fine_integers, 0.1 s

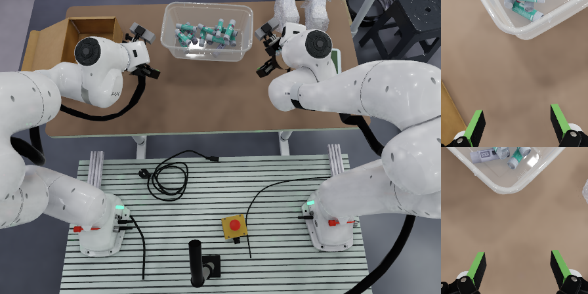R 474 -207 110, 47 19 -86, 62 -76 18, 88. L 473 231 97, 46 -18 -87, -50 -86 -8, 88. Camera -163 -17 1006, 34 -1 -94, -3 -100 0
47414,-20687,11032,-28255,-10802,-8233,8760,47252,23109,9733,28763,-8066,7838,8760

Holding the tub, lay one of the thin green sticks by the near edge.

48270,-20635,11177,-28193,-10054,-7931,5040,47832,22396,10078,28790,-8060,7730,4756
